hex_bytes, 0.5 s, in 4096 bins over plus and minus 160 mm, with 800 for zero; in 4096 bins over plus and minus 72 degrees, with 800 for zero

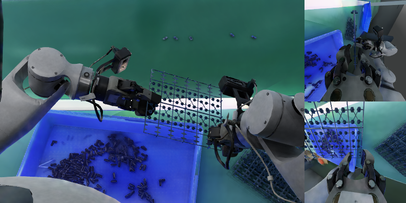R 63 722 340, -38 88 28, 90 42 -9, 32. L -75 665 424, 91 41 -9, 41 -91 -4, 18. Camera 858, -10 84 54, 99 12 0

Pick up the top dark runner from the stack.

8008008008008008009538007ED8038048007FBFFF
